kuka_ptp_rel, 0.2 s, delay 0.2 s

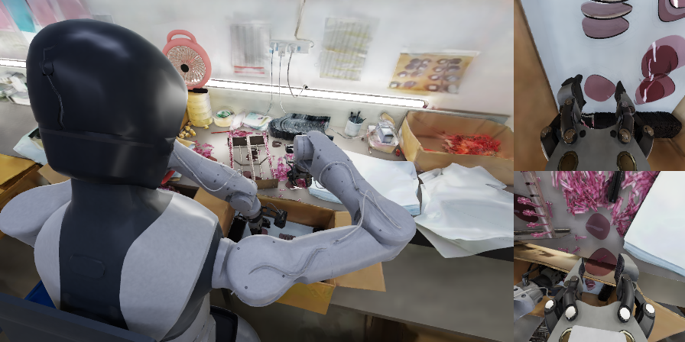R joints 18 -26 -9 -100 2 20 73, 470 -304 229, 26 7 -96, 29 -96 1, 57. L joints 165 113 -139 -69 -17 -7 -35, 308 -192 57, 0 -27 -96, -100 1 0, 54. Camera -181 -279 935, 68 15 -71, 22 -98 0

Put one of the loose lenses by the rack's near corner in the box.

R: PTP_REL {A1 1.75, A2 -0.10, A3 -2.21, A4 -0.08, A5 1.09, A6 -0.11, A7 -0.99}
R: GRIP(16.1)
L: PTP_REL {A1 0.71, A2 0.35, A3 0.42, A4 0.71, A5 0.23, A6 -0.04, A7 0.20}
L: GRIP(20.3)
